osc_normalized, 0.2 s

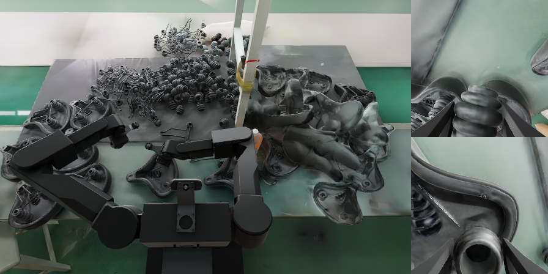R 369 141 93, 18 31 -93, 95 -30 8, 50. L 411 348 183, 4 24 -97, -81 -56 -17, 47. Camera -151 -47 1166, 51 -2 -86, -1 -100 1

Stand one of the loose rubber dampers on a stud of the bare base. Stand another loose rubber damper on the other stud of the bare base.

[-0.002, 0.007, -0.031, 0.001, -0.007, 0.002, 0.39, 0.000, 0.000, 0.000, 0.000, 0.000, 0.000, 0.40]
